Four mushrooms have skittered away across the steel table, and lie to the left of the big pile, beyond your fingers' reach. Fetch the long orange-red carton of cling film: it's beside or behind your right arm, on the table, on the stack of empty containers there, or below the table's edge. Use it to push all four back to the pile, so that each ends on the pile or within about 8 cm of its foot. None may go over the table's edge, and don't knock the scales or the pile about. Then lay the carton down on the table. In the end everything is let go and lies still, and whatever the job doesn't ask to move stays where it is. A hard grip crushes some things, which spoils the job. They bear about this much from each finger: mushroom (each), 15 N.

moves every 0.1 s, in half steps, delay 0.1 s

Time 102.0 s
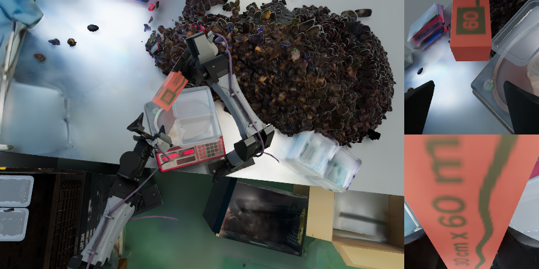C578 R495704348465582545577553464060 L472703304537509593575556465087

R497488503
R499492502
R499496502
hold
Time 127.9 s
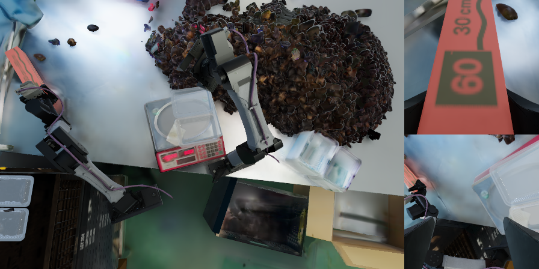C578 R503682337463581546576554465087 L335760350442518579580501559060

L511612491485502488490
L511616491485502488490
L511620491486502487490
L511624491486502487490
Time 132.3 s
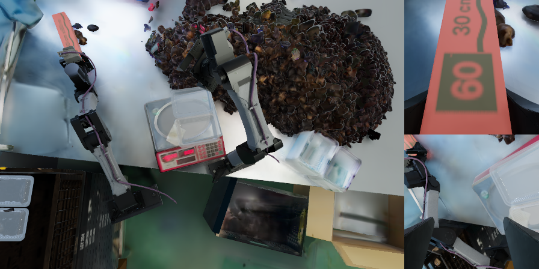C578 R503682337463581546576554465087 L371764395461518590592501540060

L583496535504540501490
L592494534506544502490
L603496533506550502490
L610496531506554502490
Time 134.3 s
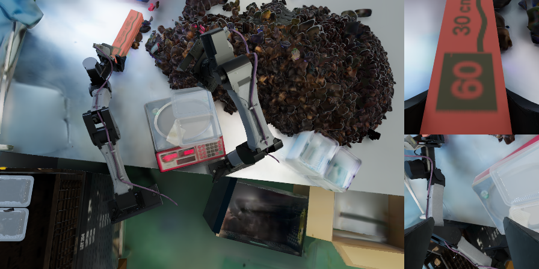C578 R503682337463581546576554465087 L420764402535517592594498465060

L532494498504514499490
L522496497504512501490
L516496497504510501490
L513494498504508501490
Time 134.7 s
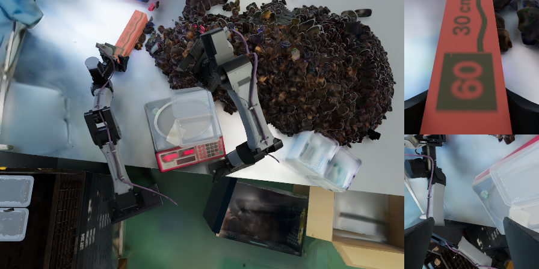C578 R503682337463581546576554465087 L423764402537517591593497462060

L513494498504508499490
L513494498504508499490
L513496498504508499490
L511496498504506501490
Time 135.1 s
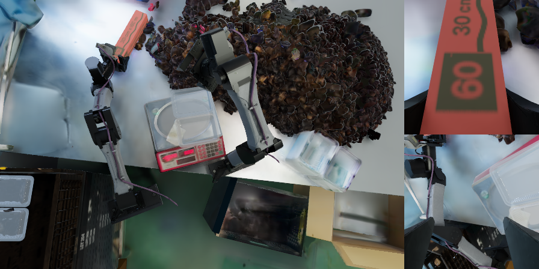C578 R503682337463581546576554465087 L423764402538517591592498462060

L511498499502506501490
L509500499
L507500498
L507500498
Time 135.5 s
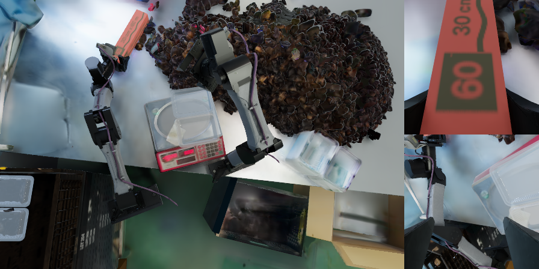C578 R503682337463581546576554465087 L424763402539516591592499460060

L507500498
L507500498
L507500498
L507500498
L507500498
L507500498
L507500498
L507500498
L504500499
L504500499
L506500500
L506500500
L506500500
L506500500
L504496499503502499490
L504492501
L499484502506502496490
L496476505508502496490
L479476512508498496490
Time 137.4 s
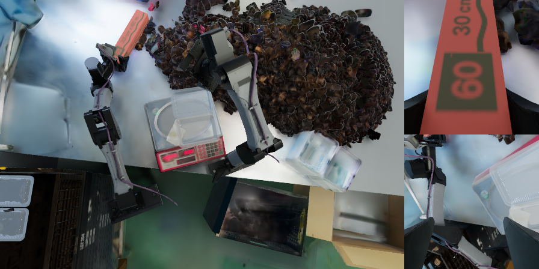C578 R503682337463581546576554465087 L423763402540515590592499460060

L463476521506496496490
L455482525503492497490
L448492522501488498490
L450504517498486499490
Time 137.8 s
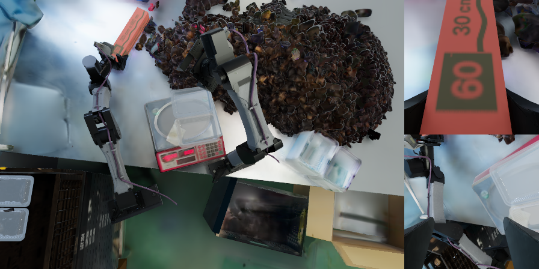C578 R503682337463581546576554465087 L423762404544513589590499456060

L451514513497484501490
L454516510497482503490
L455514508497482503490
L455510508497482503490
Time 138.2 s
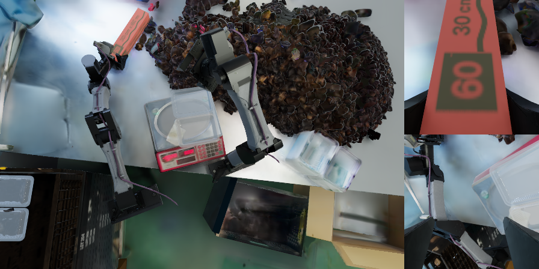C578 R503682337463581546576554465087 L422764405545514588589498455060

L455510508497482503490
L456510506499480504528
L456510506499480504528
L456512506497480503524
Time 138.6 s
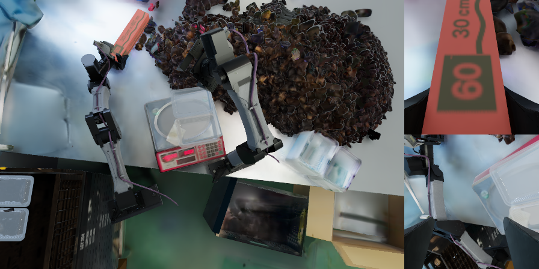C578 R503682337463581546576554465087 L423763405547513588588498453074

L449516508495476502500
L448516510495476502500
L454514510497476503500
L459512509497478503500
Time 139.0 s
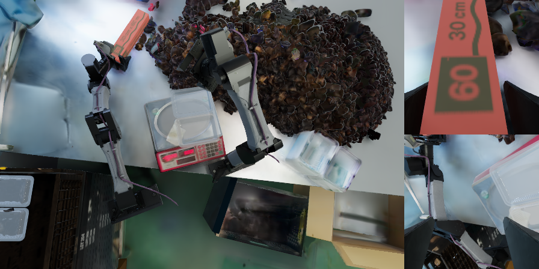C578 R503682337463581546576554465087 L423763405547513587588498453087

L460506501497480503500
L463494491497484501500
L464466471497488501500
L462432455496490499500
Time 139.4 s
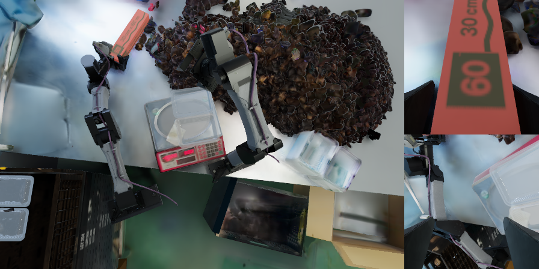C578 R503682337463581546576554465087 L420764405543514589590499457087

L457404447498492499500
L459380448504494501500
L469380460509496503500
L484394471509500503500
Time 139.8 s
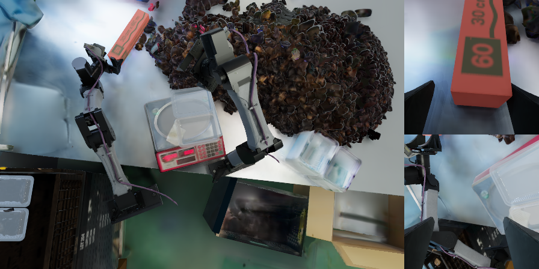C578 R503682337463581546576554465087 L414757397539518590592496461087

L496428482508500503500
L500456487
L501470490
L501468492
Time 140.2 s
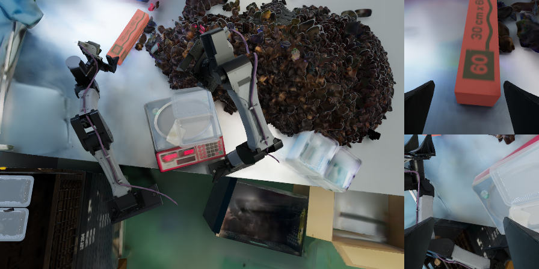C578 R503682337463581546576554465087 L412750395538516591592497462087

L501466492
L501466492
L499464496
L499466497
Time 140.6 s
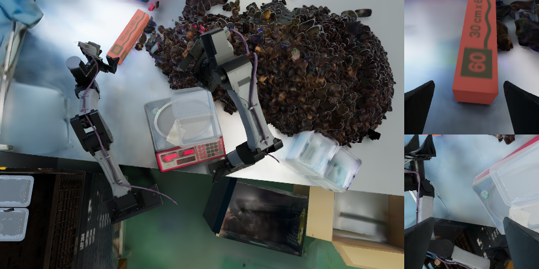C578 R503682337463581546576554465087 L413749394538516591592497462087

L498480499
hold
L499510497
L501512498
